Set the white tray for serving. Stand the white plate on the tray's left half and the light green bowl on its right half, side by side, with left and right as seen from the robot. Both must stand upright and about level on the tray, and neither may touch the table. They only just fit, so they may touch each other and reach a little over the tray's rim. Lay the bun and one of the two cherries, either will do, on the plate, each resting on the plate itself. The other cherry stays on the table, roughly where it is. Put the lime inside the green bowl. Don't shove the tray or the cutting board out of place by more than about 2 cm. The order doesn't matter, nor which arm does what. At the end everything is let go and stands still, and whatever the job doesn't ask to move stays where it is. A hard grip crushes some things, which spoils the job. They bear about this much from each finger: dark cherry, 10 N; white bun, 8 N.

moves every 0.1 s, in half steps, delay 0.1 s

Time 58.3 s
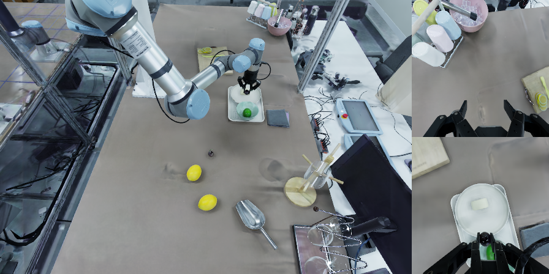C556 R561729493500600500595500469028 L550698719507599487472489404088

R510498515
R504498509
R503500505
hold
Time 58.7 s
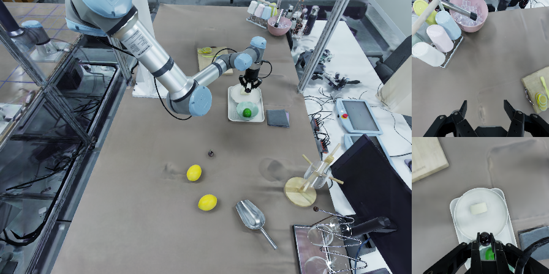C556 R562729495500600500595500469028 L550698719507599487472489404088

hold
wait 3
R497508499
R497516499
R496538502
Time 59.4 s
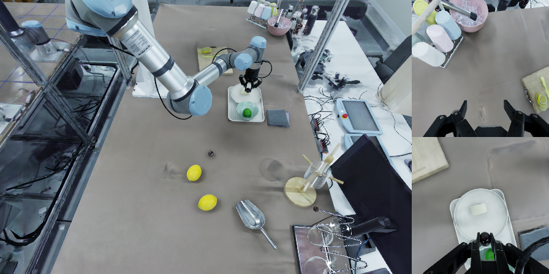C556 R562729496500600500595500469028 L550698719507599487472489404088

R496560500
R496574500
R497584499
R497582499
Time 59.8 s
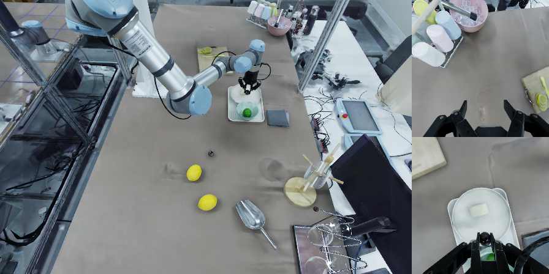C556 R562736496500600500595500469028 L550698719507599487472489404088

R499576498
R500564500
R500552500
R500540500
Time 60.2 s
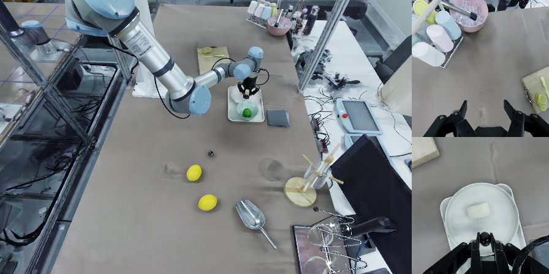C556 R561745496500600500595500469028 L550698719507599487472489404088

R500528500
R500518500
R500512500
R500506500500500500517
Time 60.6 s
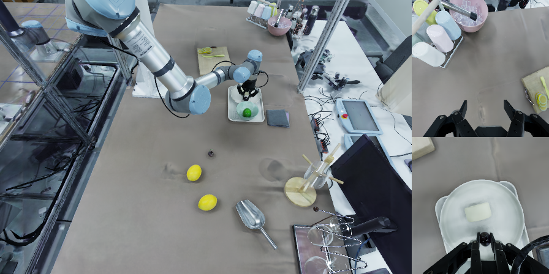C556 R561748496500600500595500469028 L550698719507599487472489404088

R500504500500500500518
R500502500500500500517
R500502500500500500518
R500500500500500500505
